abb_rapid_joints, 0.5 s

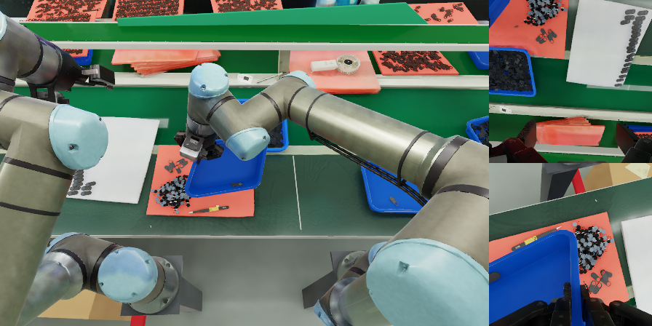R joints 128 -86 107 -120 -81 59, 306 164 211, 1 23 -97, 32 92 22, 12. L joints 73 -128 111 -102 -82 -16, 367 371 436, 49 0 -87, -2 100 -2, 87. Camera -109 39 943, 47 -1 -88, -3 -100 0
T_ROB_R: MoveAbsJ [128.5,-86.1,107.3,-120.2,-80.8,58.9], vmax, fine, tool0;
T_ROB_R: g_MoveTo 12.2;
T_ROB_L: MoveAbsJ [72.8,-127.7,111.2,-102.5,-82.2,-16.0], vmax, fine, tool0;
T_ROB_L: g_MoveTo 87.1;

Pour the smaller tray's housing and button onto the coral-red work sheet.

T_ROB_R: MoveAbsJ [123.8,-87.9,111.4,-116.9,-74.3,32.8], vmax, fine, tool0;
T_ROB_R: g_MoveTo 0.0;
